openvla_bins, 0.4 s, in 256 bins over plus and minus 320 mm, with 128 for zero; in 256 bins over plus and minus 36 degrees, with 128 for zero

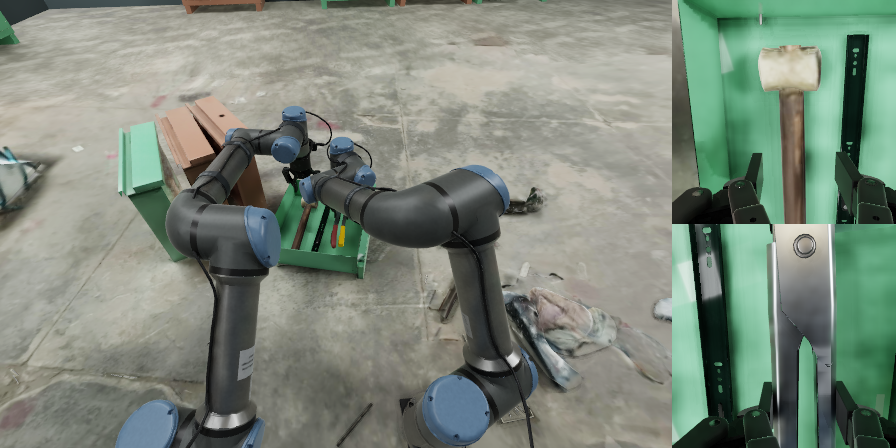R 22 -34 1163, 1 68 73, 98 13 -14, 42. L -125 -130 1157, 2 68 74, 98 13 -14, 51. Camera 912, -1 -68 -74

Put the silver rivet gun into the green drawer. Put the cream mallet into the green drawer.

128 135 134 128 128 128 4 128 128 128 128 128 128 149
